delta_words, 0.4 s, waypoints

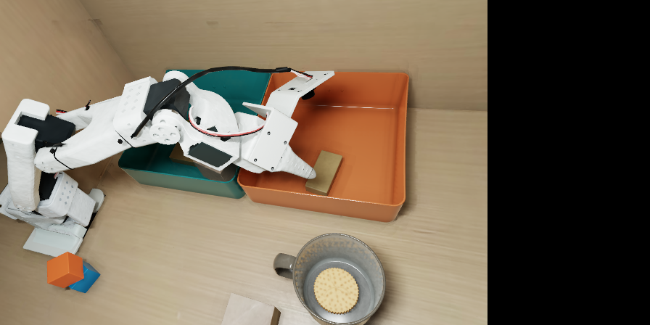R -17 308 188, 62 78 -5, 55 -47 -69, 41. Camera 402, -20 82 54, 97 24 0

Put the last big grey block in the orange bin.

R left 64 up 5 near 78 tipaway 10 cw 27 tipleft 7 open 23
